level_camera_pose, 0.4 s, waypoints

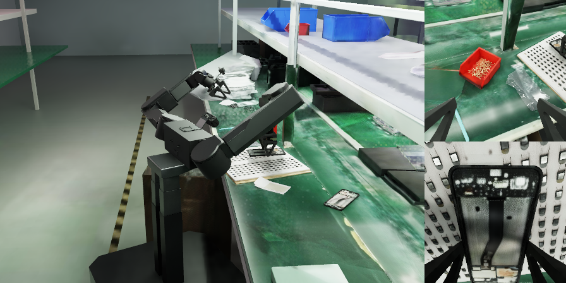R 248 719 1854, 1 100 0, -14 0 99, 74. L 74 548 2222, 81 55 -21, -24 0 -97, 99. Base. Camera 776, 0 34 94, 100 0 0
R562680713501600500486500599074 L519637806581555479476500403099 B500500500

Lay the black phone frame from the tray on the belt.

R575678708503600501477500597053 L519637806581555480476500403099
